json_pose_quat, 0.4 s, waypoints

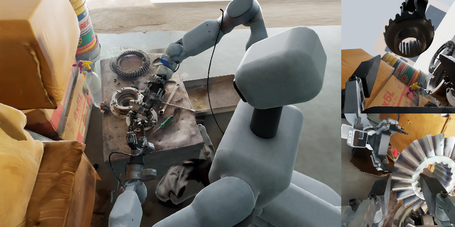R 469 -86 225, 3 90 -43, 100 -1 6, 37. L 465 -4 202, 47 -83 29, -27 -45 -85, 76. Camera 61 430 1016, 29 -54 -79, -88 -48 0
{"right": {"position": [0.469, -0.086, 0.225], "rotation": [0.357, -0.588, -0.608, -0.398], "gripper": 0.037}, "left": {"position": [0.465, -0.004, 0.202], "rotation": [0.018, -0.281, 0.526, -0.803], "gripper": 0.076}}

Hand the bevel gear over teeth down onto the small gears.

{"right": {"position": [0.467, -0.084, 0.228], "rotation": [0.361, -0.584, -0.607, -0.401], "gripper": 0.000}, "left": {"position": [0.494, -0.054, 0.216], "rotation": [0.018, -0.280, 0.521, -0.806]}}
